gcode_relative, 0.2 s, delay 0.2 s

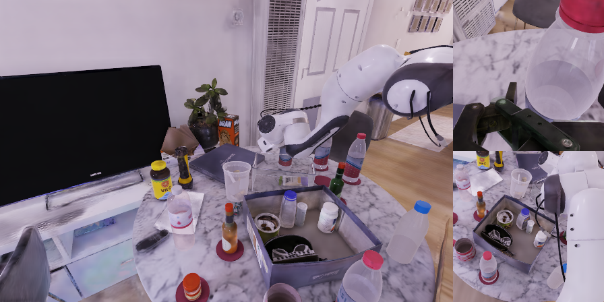R 757 -279 118, 16 -79 -60, -98 -20 0, 88. Camera 280 617 600, 63 -63 -46, -71 -70 -2

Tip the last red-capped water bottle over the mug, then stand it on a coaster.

G91 G1 X-0.4 Y-0.2 Z0.0 A0.1 B0.1 C0.0 S47.7
